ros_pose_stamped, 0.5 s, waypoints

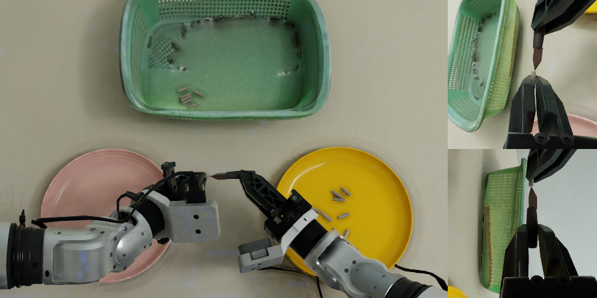R 301 -23 98, 63 77 -5, 6 2 100, 11. L 291 38 103, 65 -49 -57, -72 -18 -67, 4. Camera 81 -18 927, 30 3 -95, 11 -99 0
right_pose: {position: {x: 0.3010, y: -0.0230, z: 0.0979}, orientation: {x: 0.256, y: 0.679, z: 0.652, w: 0.218}}
right_gripper: {position: 0.0106}
left_pose: {position: {x: 0.2914, y: 0.0378, z: 0.1032}, orientation: {x: -0.618, y: 0.636, z: -0.457, w: 0.070}}
left_gripper: {position: 0.0039}

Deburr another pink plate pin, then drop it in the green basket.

right_pose: {position: {x: 0.3048, y: -0.0284, z: 0.0989}, orientation: {x: 0.256, y: 0.680, z: 0.652, w: 0.217}}
right_gripper: {position: 0.0000}
left_pose: {position: {x: 0.3472, y: 0.0687, z: 0.1118}, orientation: {x: -0.632, y: 0.627, z: -0.452, w: 0.059}}
left_gripper: {position: 0.0000}
